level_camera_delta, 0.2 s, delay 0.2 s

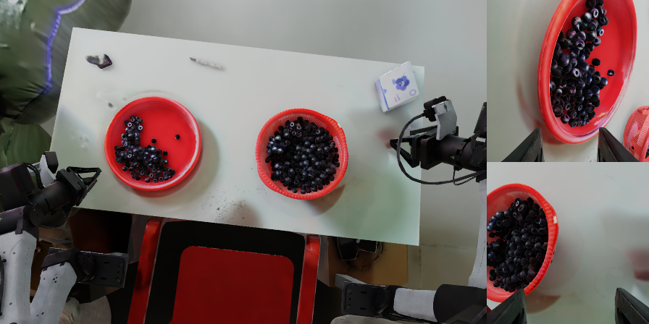R 358 838 199, -51 76 39, 85 36 40, 62. L -372 955 131, 50 70 51, 52 -72 46, 38. Camera 1060, 0 98 17, 100 0 0

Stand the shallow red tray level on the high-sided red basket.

R520491514511486510499 L511529496498500496501
